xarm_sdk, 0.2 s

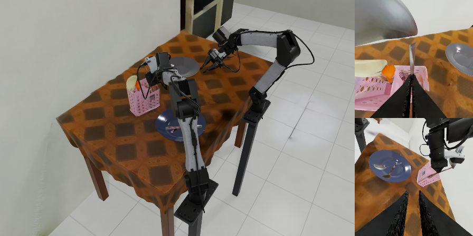R 275 -204 220, 38 80 -46, 85 -10 52, 23. L 496 -54 175, 78 -29 -56, -33 -94 4, 3. Camera -258 837 983, 40 -61 -68, -84 -55 0
right.set_servo_cartesian([275.5, -204.1, 219.8, 131.7, -45.8, 122.1])
right.set_gripper_position(209)
left.set_servo_cartesian([496.1, -54.2, 174.8, 176.2, -56.1, -16.1])
left.set_gripper_position(32)

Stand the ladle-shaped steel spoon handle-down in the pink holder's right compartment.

right.set_servo_cartesian([275.6, -204.1, 220.1, 131.8, -45.8, 122.0])
right.set_gripper_position(220)
left.set_servo_cartesian([490.0, -56.1, 145.1, 178.8, -52.7, -18.8])
left.set_gripper_position(0)
